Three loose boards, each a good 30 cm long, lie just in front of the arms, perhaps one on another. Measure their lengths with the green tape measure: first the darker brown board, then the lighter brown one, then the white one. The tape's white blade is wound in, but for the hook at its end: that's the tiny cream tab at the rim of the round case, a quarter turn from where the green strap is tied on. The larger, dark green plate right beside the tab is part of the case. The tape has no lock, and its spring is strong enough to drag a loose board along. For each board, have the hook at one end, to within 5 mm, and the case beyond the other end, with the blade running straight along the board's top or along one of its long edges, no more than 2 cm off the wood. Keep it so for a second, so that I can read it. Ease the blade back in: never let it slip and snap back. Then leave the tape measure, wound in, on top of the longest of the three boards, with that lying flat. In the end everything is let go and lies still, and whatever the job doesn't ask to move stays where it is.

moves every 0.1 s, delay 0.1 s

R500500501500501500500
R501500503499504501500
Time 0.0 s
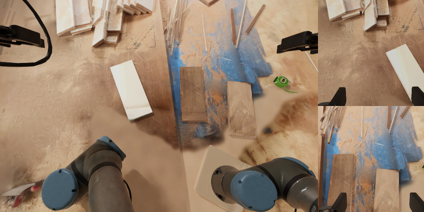C569 R591586324501588547600501498088 L409582327501587550600500498088

R503500507497508503500
R505500511495513505500
R506501514493517506500
R507502517492521507500
R509503521492525508500
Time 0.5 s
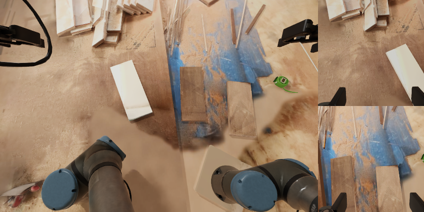C569 R592586328503591541598506480088 L409582327501587550600500498088

R512504524491528508500
R514506526490531508500
R515509527489533508500
R517511529490535508500
R519513529490536508500
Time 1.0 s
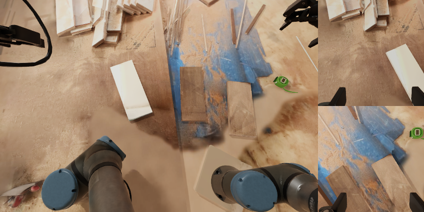C569 R598588338507597525577511437088 L409582327501587550600500498088

R521516530489537507500
R522519529489537506500
R523520528489537505500
R525521526490536504500
R525522524490535503500
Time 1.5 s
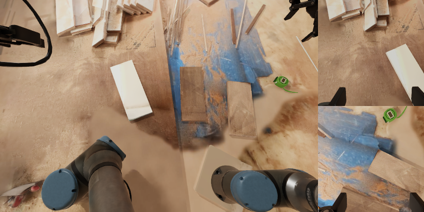C569 R608595351506600505529503404088 L409582327501587550600500498088

R524523522490532502500
R522523520491530502500
R521522517492526501500
R519520514493523500500
R516516511494518500500
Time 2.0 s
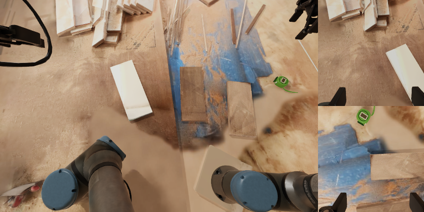C569 R618605360502599490483490402088 L409582327501587550600500498088

R511512508495514500500
R507508505497508501500
R503505502498504500500
R501502501
hold
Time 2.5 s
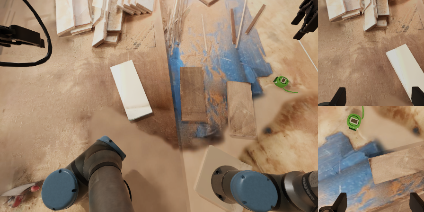C569 R622609363499599484467485407088 L409582327501587550600500498088

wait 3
R501502501
R504504502499504500500
R508509505497509500500
R513514507495515500500
R517519509494519500500
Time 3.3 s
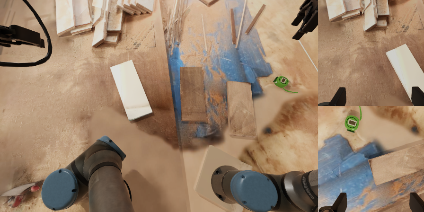C569 R624611364499598482461483410088 L409582327501587550600500498088

R522523510492524499500
R525528511491527498500
R528532511489530498500
R531537510488532497500
R534540509487534497500
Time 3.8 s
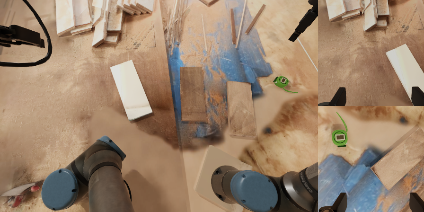C569 R634623368491595470429473435088 L409582327501587550600500498088

R536544507486535495500
R537546504485536495500
R537549502484537494500
R537550499483536494500
R536551496483535493500
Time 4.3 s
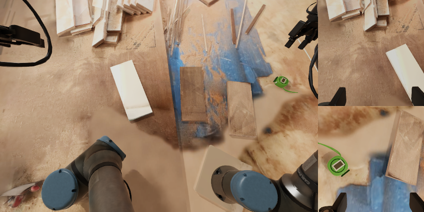C569 R650643371478588458405471490088 L409582327501587550600500498088

R535551493483533493500
R532549491483531493500
R530547490483529494500
R526543489484526494500
R523540488486523495500
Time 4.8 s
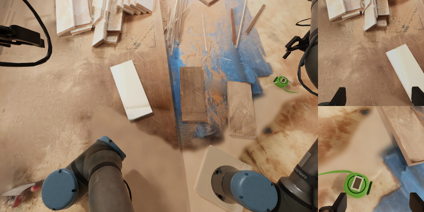C569 R665664368464578450411486542088 L409582327501587550600500498088

R519535488488520495500
R516529490490516496500
R511521492492512497500
R507513495495507498500
R503506497498503499500
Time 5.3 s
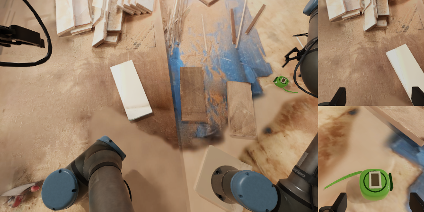C569 R672678363455573448424501566088 L409582327501587550600500498088

R501502499
hold
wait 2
R498504497500499500491
R495508494500499500491
R493511491500499500492
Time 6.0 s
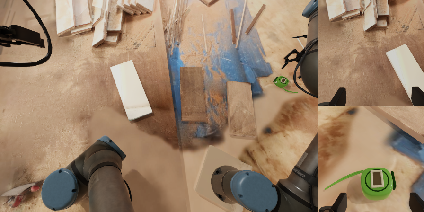C569 R672680362455572447425502566083 L409582327501587550600500498088

R492508492500499500500
R492509492
R492508492500498500500
R493509492
R493508493501498500500
